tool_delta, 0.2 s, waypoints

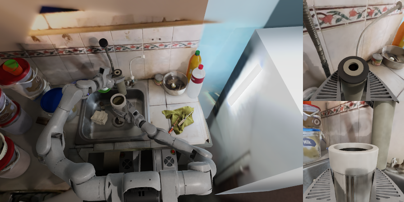R -256 1155 673, -70 17 70, 71 -1 71, 106. L -245 975 796, 41 57 71, 87 0 -49, 68. Camera 1230, -2 85 52, 100 2 0

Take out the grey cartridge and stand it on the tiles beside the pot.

R494496501501500500479 L507517507499501501485
